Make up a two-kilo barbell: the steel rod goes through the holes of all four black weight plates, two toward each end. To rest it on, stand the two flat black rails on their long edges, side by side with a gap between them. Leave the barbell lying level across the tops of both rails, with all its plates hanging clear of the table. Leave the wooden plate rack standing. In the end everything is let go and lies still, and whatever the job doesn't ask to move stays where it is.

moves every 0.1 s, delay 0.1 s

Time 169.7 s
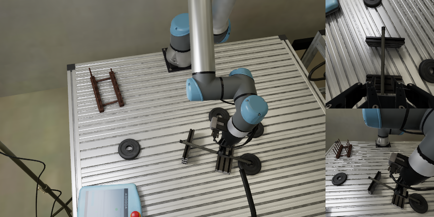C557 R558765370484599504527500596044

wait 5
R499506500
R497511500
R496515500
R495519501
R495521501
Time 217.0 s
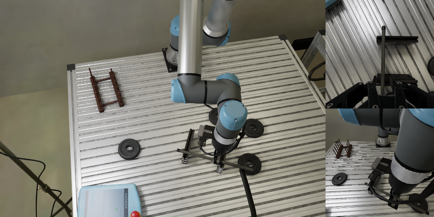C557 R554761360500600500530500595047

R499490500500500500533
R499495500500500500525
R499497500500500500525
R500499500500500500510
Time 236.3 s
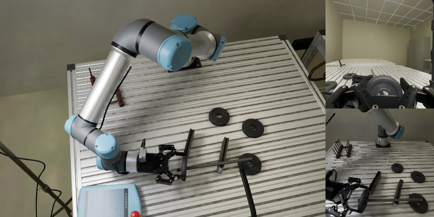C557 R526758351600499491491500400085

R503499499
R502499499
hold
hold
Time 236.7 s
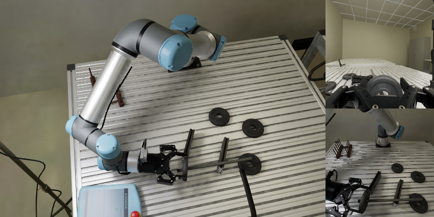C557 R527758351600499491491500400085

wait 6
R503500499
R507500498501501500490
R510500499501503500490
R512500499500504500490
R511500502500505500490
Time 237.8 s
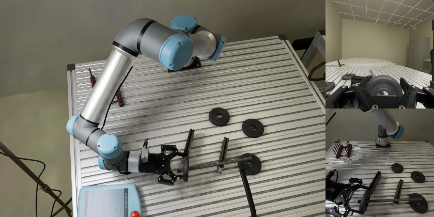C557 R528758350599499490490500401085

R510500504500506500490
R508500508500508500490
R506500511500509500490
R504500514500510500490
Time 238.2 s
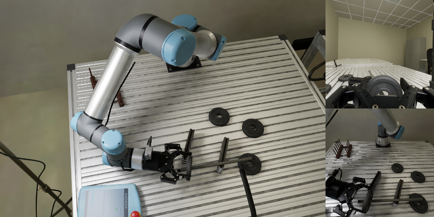C557 R531758351599499485485500401085

R503500516500510500490
R502500517500509500490
R502500517500508500490
R503500518500507500490
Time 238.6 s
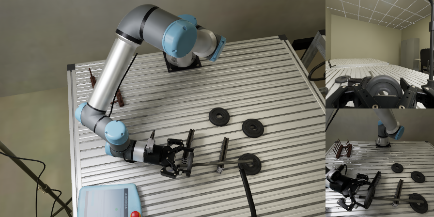C557 R532758355597499477477500403085

R503500518500506500490
R504500518500504500490
R504500517500503500490
R503500513
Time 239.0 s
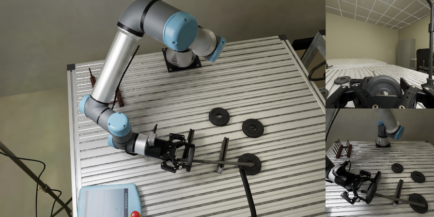C557 R533758359596499472472500404085

R503500512
R503501512
R502501511
R502501511
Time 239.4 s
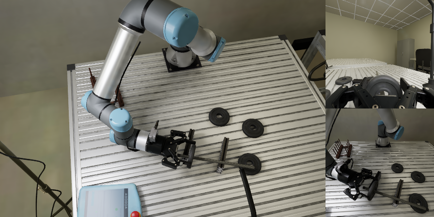C557 R534758362596499471471500404085

R501500511
R501500511
R501500509
R501502507
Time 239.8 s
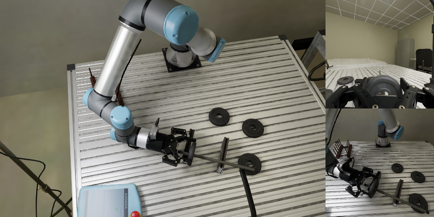C557 R534758365596499471471500404085

R500504504
R500505503
R500505501
R500506501
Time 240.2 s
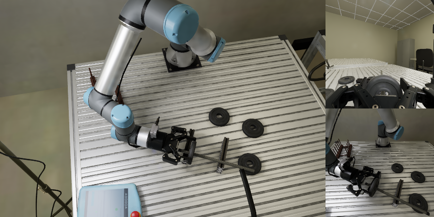C557 R535758366596499471471500404085

R500507501
R500507501
R500506500
R500506500
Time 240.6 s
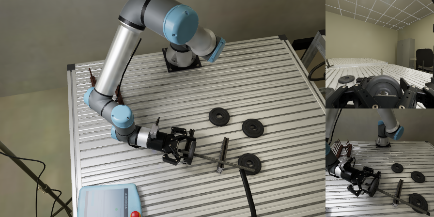C557 R535759366596499471471499404085

R499506500
R499506500
R499506500
R500506500
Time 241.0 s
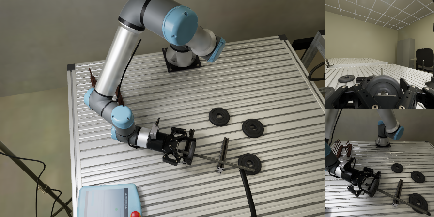C557 R535760366596499471471499404085

R500506500
R500505500
R500505500
R500505500
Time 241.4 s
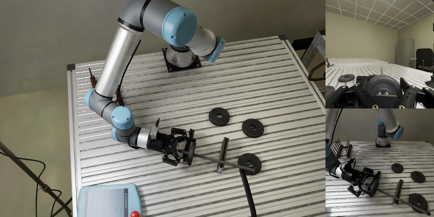C557 R535761366596499471471499404085

R500505500
R500504500
R500504500
R500504500
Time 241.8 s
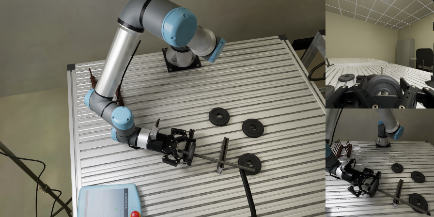C557 R535762366596499471471499404085

R500503500
R500503500
hold
hold
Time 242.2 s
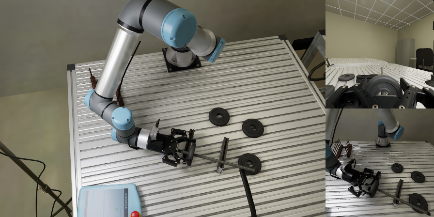C557 R535763366596499471471500404085

hold
hold
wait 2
R500499500500501500514
hold
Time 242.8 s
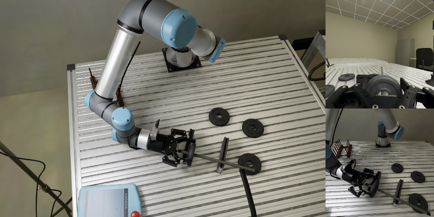C557 R535763366596499471471500404085

hold
hold
hold
hold
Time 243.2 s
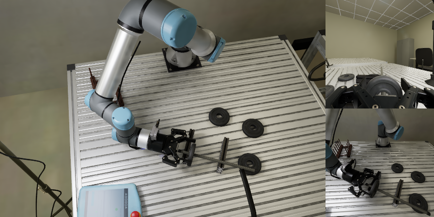C557 R535763366595499470470500405088

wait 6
R498495501
R497489501
R488473504500499500460
R479458506500500500460
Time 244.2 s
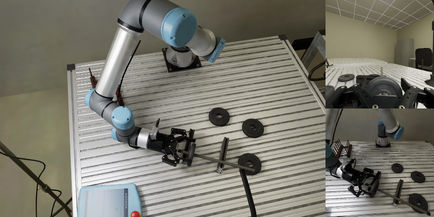C557 R534762366595499470470500405088

R480462505500500500460
R484471504
R491482503500500500469
R495491501500500500485
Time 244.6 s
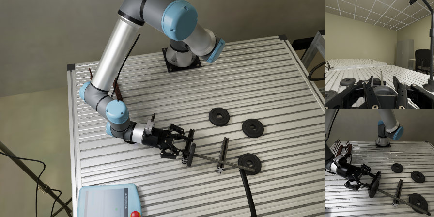C557 R530754367595499470470500405051

R498495501500500500493
R499498500500500500493
hold
hold
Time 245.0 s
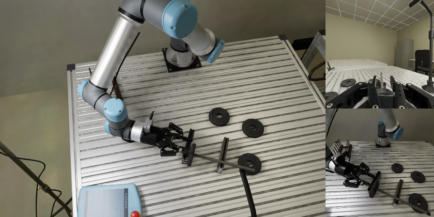C557 R529751368595499470470500405040

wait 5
R503501502499498501500
R510500506493494503500
R520499514485487508500
R531498523475478513500
R540499533464469518500
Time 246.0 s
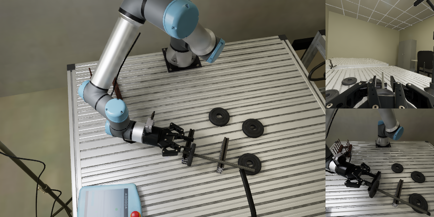C557 R531752369597500475475494403040

R545501542454460522500
R545507548445451525500
R539513550439443527500
R529518547434435527500
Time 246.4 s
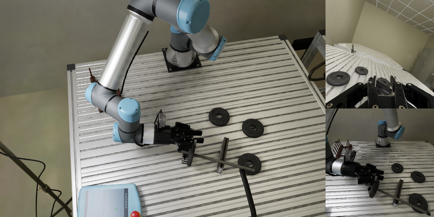C557 R542752378599514503508459409040

R517521538432429527500
R503520525432424527500
R491515508434420527500
R482506490437419528500
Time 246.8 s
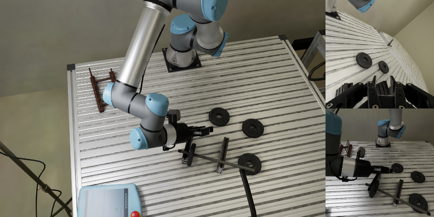C557 R549758388579549538561430463040

R476493472442419528500
R475479457447422529500
R477465447453427529500
R481453442459434529500
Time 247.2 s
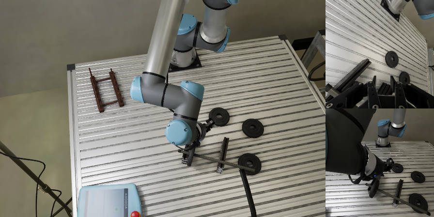C557 R544758384533584542574449544040

R486445442465442528500
R491443448471452525500
R495447457477462521500
R498457468483473516500
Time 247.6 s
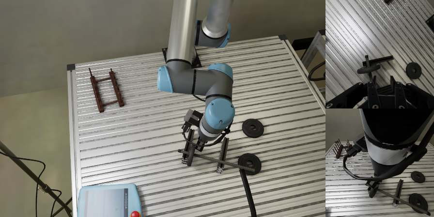C557 R540748371494598521548484587040

R499470480489483510500
R500481488494490506500
R500489494497495503500
R500493497498497502500
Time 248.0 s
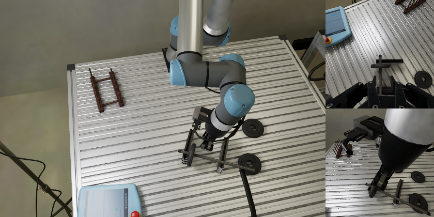C557 R539740365481598508532498595040

R499495499
R499496500
R499497500
hold
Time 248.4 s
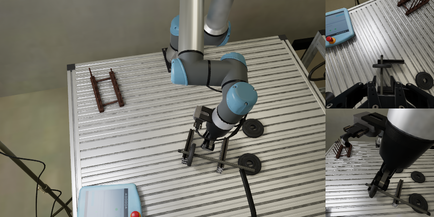C557 R539739364480598506530500595040

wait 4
R500507500
R500513500
R500518500
R500522499
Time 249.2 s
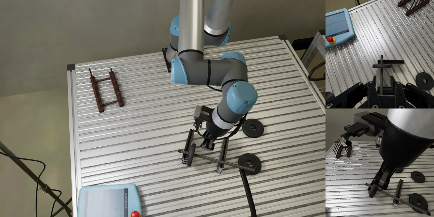C557 R539739365480598506530500595040

R501525499
R501525499
R501525499
R501526500
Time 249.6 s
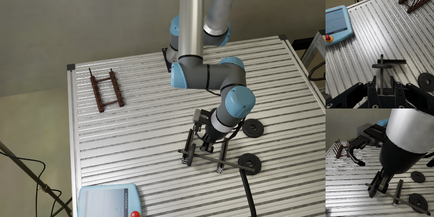C557 R539744365480598506530500595040

R501525500
R501526500
R501526499
R501525499
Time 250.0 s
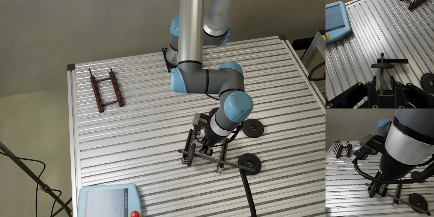C557 R539750365480598506530500595040

R500526499
R500526500
R499526500
R498526500
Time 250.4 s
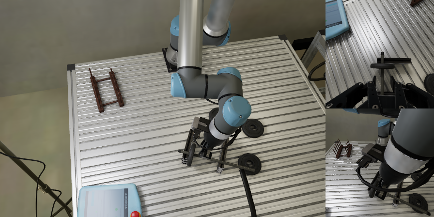C557 R539756365480598506530500595040

R497526501
R496525501
R495525501
R495525501
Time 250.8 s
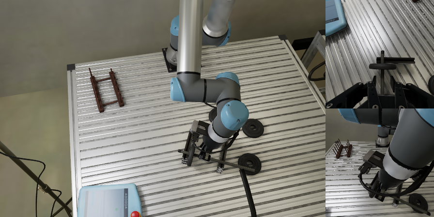C557 R539762365480598506530500595040

R496521501
R496519501
R496517501
R497515501
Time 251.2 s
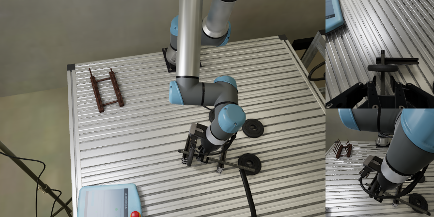C557 R538766365480598506530500595040

R497513500
R498511500
R498509500
R498506500500500500460
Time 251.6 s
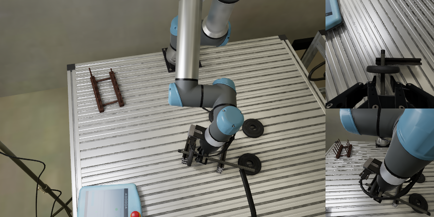C557 R538769365480598506530500595040

R498504500500500500460
R499503500501500500460
R499503500
R499502500501500500476
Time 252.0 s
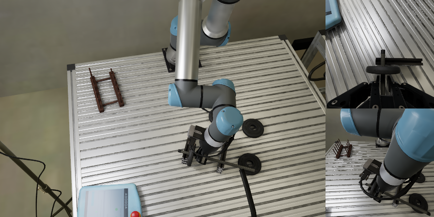C557 R537770365480598506530500595018

R499502500500500500488
R499502500500500500488
R499502500500500500488
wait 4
R500498501
R500494501
R500487501
R500480501
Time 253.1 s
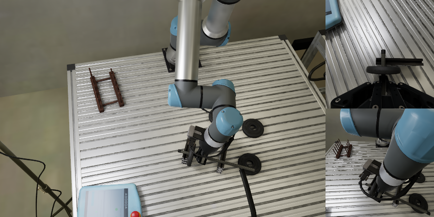C557 R537770365480598506530500595012

R500469499
R500461498
R500459498
R500459498
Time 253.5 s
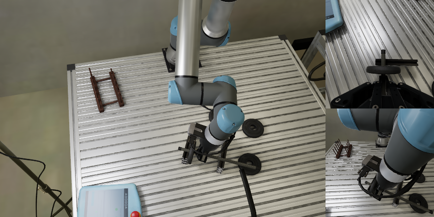C557 R537765366480598507530499595011

R500469498
R500478498
R500486498
R500491499
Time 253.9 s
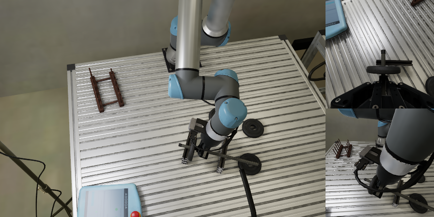C557 R537758366480598507530499595011

R500494499
R500496499
R500498499
hold
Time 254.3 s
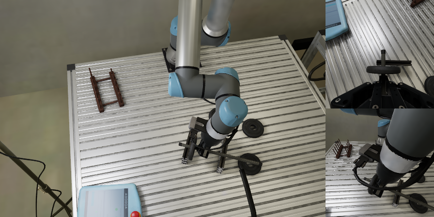C557 R537756365480598507530500595011

hold
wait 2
R500501500500509500490
R500501500500517499490
R500501501500524499490
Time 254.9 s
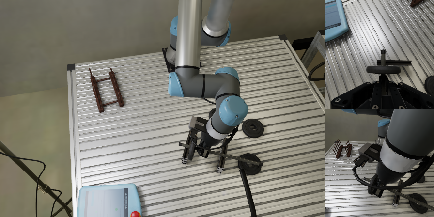C557 R537755365480598506532500595011

R501502502501529499490
R502502503501532500490
R502502503501533500490
R503502503501534500490
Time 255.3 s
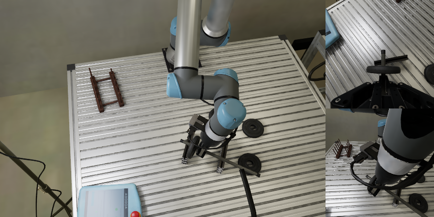C557 R537755365483598510552500585011

R503502503501534500490
R504501504501534500490
R504501504501534500490
R504501504501534500490
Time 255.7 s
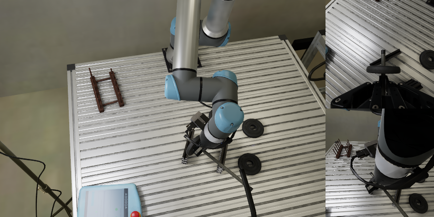C557 R538755366486598515574500567011

R505502505501534500490
R505502505501534500490
R506502505501534500490
R506502505500534500490
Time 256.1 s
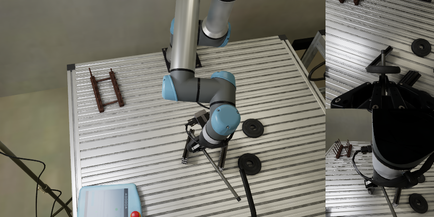C557 R539755367491598518590500543011

R506502505500534500490
R506501505500534500490
R506501506501534500490
R507500507501534500490
